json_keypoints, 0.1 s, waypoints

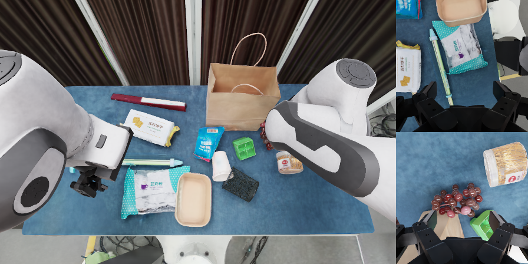R 591 -182 154, 14 4 -99, -99 6 -14, 78. L 326 250 295, -3 0 -100, -100 1 3, 85. Camera 248 25 776, 39 8 -92, 20 -98 0
{"right": {"points": [574.0, -187.5, 272.4, 639.2, -185.2, 160.3, 541.9, -179.7, 147.0]}, "left": {"points": [329.1, 249.8, 415.3, 273.5, 250.8, 296.7, 378.4, 249.3, 293.9]}}

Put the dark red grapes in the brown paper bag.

{"right": {"points": [580.7, -186.4, 253.4, 644.9, -183.6, 140.9, 547.9, -179.0, 128.3]}}
